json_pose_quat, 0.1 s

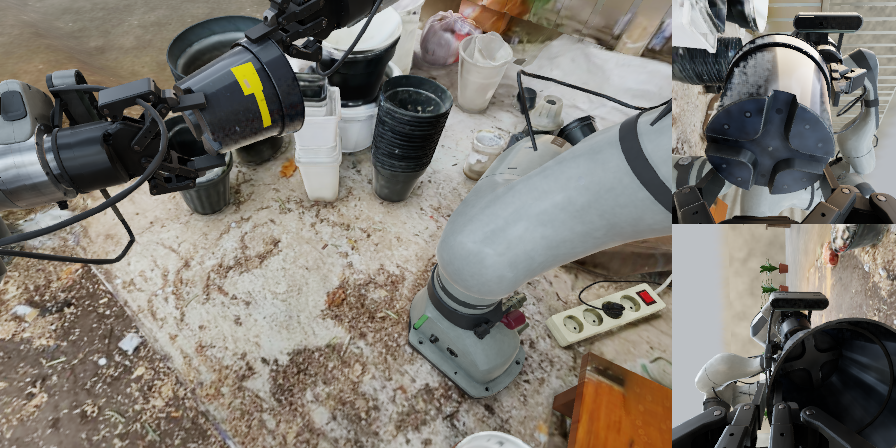R 315 -172 474, -11 98 -13, 1 -13 -99, 12. L 272 -78 404, -25 -97 0, 0 0 100, 88. Camera -115 6 700, 50 -34 -80, -56 -83 0
{"right": {"position": [0.315, -0.172, 0.474], "rotation": [0.657, -0.751, -0.043, 0.038], "gripper": 0.012}, "left": {"position": [0.272, -0.078, 0.404], "rotation": [0.703, 0.700, -0.090, -0.090], "gripper": 0.088}}

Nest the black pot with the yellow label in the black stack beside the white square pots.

{"right": {"position": [0.314, -0.172, 0.476], "rotation": [0.658, -0.751, -0.042, 0.037], "gripper": 0.000}, "left": {"position": [0.271, -0.078, 0.403], "rotation": [0.701, 0.701, -0.090, -0.091], "gripper": 0.051}}
